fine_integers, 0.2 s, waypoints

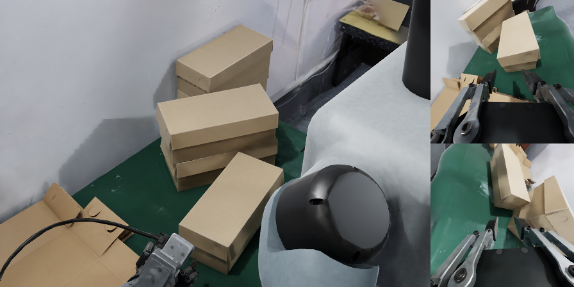R 271 -217 88, 43 70 -56, 74 9 67, 36. L 284 168 102, 41 -75 -52, -90 -27 -34, 55. Camera -171 561 888, 51 -55 -66, -73 -68 0
27114,-21698,8785,-15197,-22897,-14483,3635,28427,16754,10215,18477,-16687,13255,5533

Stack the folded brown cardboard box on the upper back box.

29302,-18157,5827,-14924,-22994,-14518,3454,27761,15120,6794,18357,-16807,13171,5383
